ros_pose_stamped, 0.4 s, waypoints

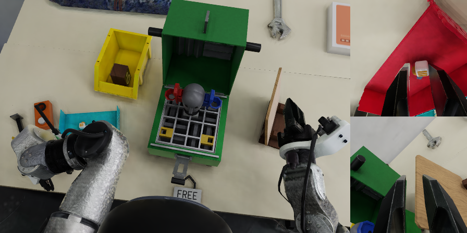R 342 -209 190, 99 -2 -16, -13 -71 -70, 14. L 241 257 17, 15 -17 -98, 68 73 -2, 17. Camera 81 -3 683, 40 4 -92, 11 -99 0
right_pose: {position: {x: 0.3421, y: -0.2090, z: 0.1901}, orientation: {x: -0.703, y: 0.296, z: -0.600, w: 0.242}}
right_gripper: {position: 0.0139}
left_pose: {position: {x: 0.2406, y: 0.2575, z: 0.0170}, orientation: {x: 0.363, y: 0.925, z: -0.050, w: 0.100}}
left_gripper: {position: 0.0169}

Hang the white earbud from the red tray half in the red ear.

right_pose: {position: {x: 0.3421, y: -0.2089, z: 0.1903}, orientation: {x: -0.703, y: 0.296, z: -0.600, w: 0.242}}
right_gripper: {position: 0.0127}
left_pose: {position: {x: 0.2792, y: 0.2625, z: 0.0557}, orientation: {x: 0.460, y: 0.878, z: 0.016, w: 0.134}}
left_gripper: {position: 0.0024}
